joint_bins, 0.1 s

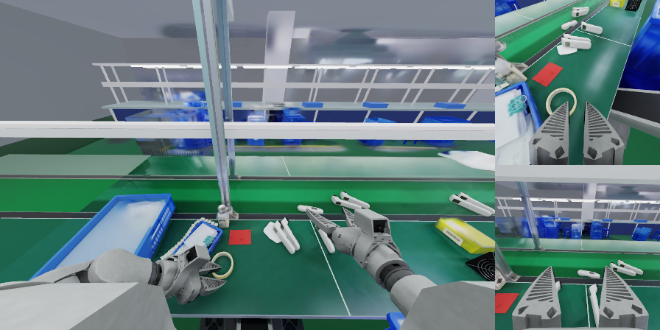R joints -142 3 10 -166 4 -25 7, 219 -264 226, 93 0 -37, 1 -100 3, 119. L joints 129 49 -17 -157 -10 51 -36, 84 121 53, 28 -51 -81, -87 -49 0, 38. Base. Camera -115 26 642, 84 0 -54, 0 -100 0

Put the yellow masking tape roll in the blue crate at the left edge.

128 128 128 128 128 128 128 252 124 129 134 130 129 128 130 84 128 128 128
